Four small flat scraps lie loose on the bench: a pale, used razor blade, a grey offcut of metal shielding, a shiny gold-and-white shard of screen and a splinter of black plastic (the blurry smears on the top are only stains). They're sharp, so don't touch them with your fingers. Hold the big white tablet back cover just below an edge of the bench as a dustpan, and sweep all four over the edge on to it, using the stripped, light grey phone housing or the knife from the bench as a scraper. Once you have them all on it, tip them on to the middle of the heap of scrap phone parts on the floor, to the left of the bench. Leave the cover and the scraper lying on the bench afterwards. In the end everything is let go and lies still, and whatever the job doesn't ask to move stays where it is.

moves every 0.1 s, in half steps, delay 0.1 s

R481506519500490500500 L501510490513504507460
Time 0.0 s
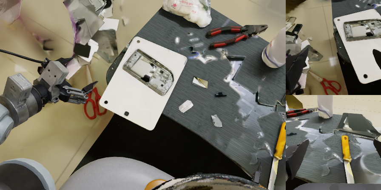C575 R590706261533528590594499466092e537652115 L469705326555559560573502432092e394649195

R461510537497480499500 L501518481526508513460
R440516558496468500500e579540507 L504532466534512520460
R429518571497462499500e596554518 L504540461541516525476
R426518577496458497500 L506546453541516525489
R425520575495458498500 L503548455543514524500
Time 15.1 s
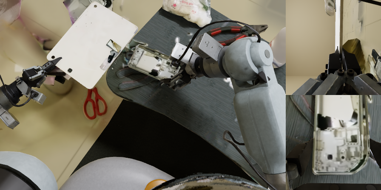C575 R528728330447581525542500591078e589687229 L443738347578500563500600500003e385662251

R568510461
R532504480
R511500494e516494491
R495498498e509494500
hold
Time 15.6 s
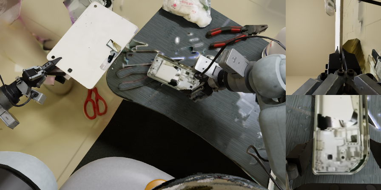C575 R536729325446580525542500591078e598686220 L443738347578500563500600500003e385662251

hold
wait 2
R511500492 L485504510496500497498
R523502483500502500490 L473506522494500494498
R536502474 L456518540495488496498
R540502469500504500490e538486461 L447532549496476497498
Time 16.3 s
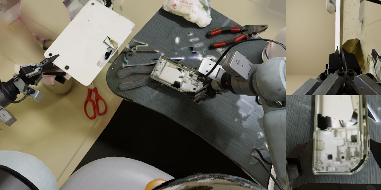C575 R540729322447581525543500590078e601685216 L438738352576498565504600498003e388666252

R546504468e544480455 L457556551498464501498
R551506463 L466570555498458505498
R550506462500502500490 L479578550498456505498
R550504462500504500490 L482580551501454506498
R547504465 L486584549499456507498
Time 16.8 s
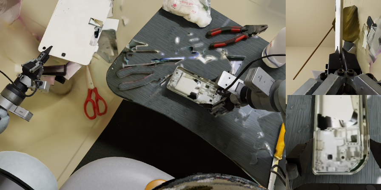C575 R553730313448581527546500589078e609682206 L430756366547501588500600499003e400680250

R545504466500502500490e535474456 L484584550499456507498
R538512470e532474462 L481580549499454507498
R535520476 L484584545499456507498
R521524484 L484574538499462507498
R518526490 L484562534498468508498
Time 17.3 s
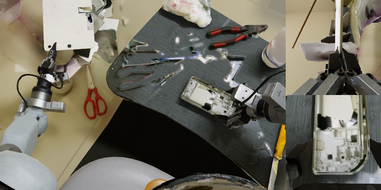C575 R562733307448581528547500588078e614678198 L426775379510502599494600499003e422695255

R509522495 L490540519493478513498
R504516498e509492495 L495522512492484518498
R502510499e512488498 L504498507493492520498
R504506498 L517486507492498518498
R504506498 L518476504493502520498
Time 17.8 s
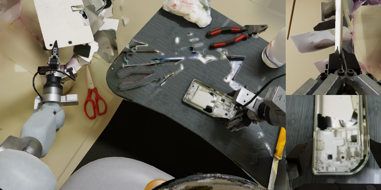C575 R562736306447580528547500588078e615677196 L425780382495509599478597490003e428697258

R504506498 L519474506493502520498
R504506498 L521476505493502520498
R504506498 L519474506493504520498
R504506498 L518476504493504520498
R504504498 L515476503493502520498
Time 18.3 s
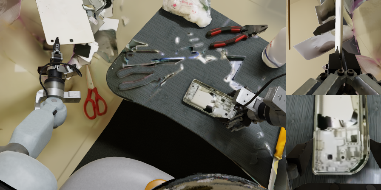C575 R562736306447580528547500588078e616677196 L427774383494516599460590483003e419694252

R504504498e508490498 L514486501494502510498
R504506498e508490498 L512494500
R504506498 L504502498
R504504498 L501504497
R504504498 L501504497
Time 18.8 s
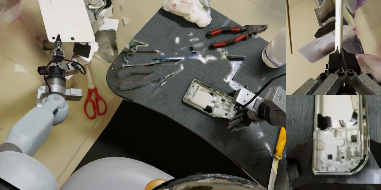C575 R562736306447580528547500588078e616676196 L429772384494518598456588481003e415692251

R504504498 L501504497
R504504498 L501502497
R504504498
R504504498
R504504498
R504504498
R504504498
R504504498
R504504498
R504504498
R504502498499502498515 L503478485501510493498
R504500498499502498515 L506456469501520486498
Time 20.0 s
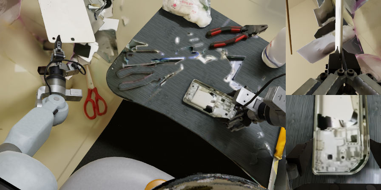C575 R562736306448581528547500588079e616676196 L430771382497518598457588482003e411689249

R502500499499502498513 L504426452502530478498
R495496498500500500506 L513408445503536471498
R495470498 L515402440504538470498
R496446497 L517402439504540470498
R511428487 L511406437502540470498
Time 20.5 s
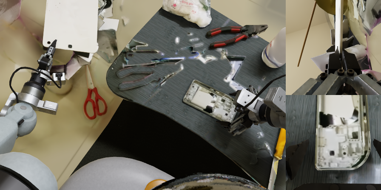C575 R564733305449582527548501588092e619673194 L433750367533513594476597495003e392672241

R523428471 L508406439501538472498
R532436462e539450458 L522414431502536474498
R530440459e538446457 L536420424502534474498
R517464477 L561446419499524482498
R500482496 L579468418501516490498
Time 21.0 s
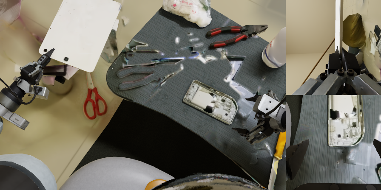C575 R572720297450582528548500588092e625665188 L441731348561502579497600499003e382656238

R489490501 L596482418501510493498
R491492500 L596496421500504496498
R491492500e512482500 L600498420
R491492500e514478501 L598500421498504496498
R498496501 L599498423
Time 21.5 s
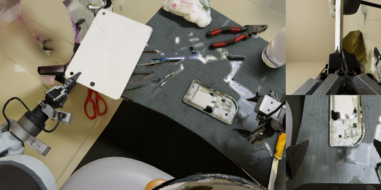C575 R571720297449581528548500588092e626663187 L465730328565500576499600500003e383656230

R496496502 L598498424499504498498
R496498502 L593504429
L586508437e531536460
L559520461e530538472
Re511482499 L533528485
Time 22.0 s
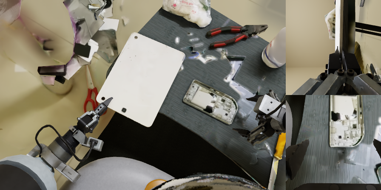C575 R570719297449581528548500588092e627662187 L487732311567501574500600499003e388662222

Re509484500 L510520501
L503506501
hold
hold
hold
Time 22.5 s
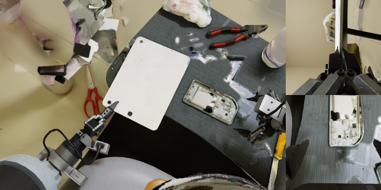C575 R571719297449581528548500588092e628660188 L488735311567500574500600500003e390665221

hold
hold
hold
L500500500500500500540
L500500500500500500540
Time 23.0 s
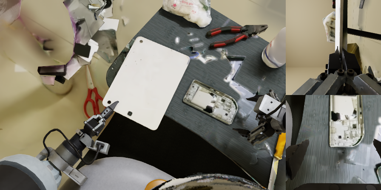C575 R570719297449581528548500588092e628660188 L488735311567500575500600500008e390665221

L500500500500500500536
L500500500500500500518
L500500500500500500506
hold
hold
